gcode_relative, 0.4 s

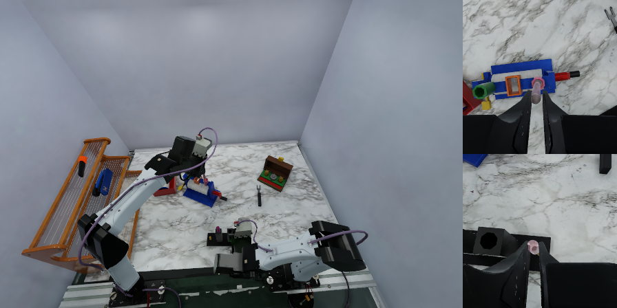R 161 -106 79, 90 2 -43, 2 -100 -1, 11. L 389 34 242, 60 -41 -68, -57 -82 0, 12. Camera -111 -68 879, 67 -4 -74, -8 -100 -2

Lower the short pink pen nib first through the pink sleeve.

T1 G91 G1 X0.4 Y0.0 Z0.0 A0.0 B0.0 C0.0 S0.0
T2 G91 G1 X0.6 Y0.1 Z-0.3 A0.1 B0.2 C0.0 S0.0
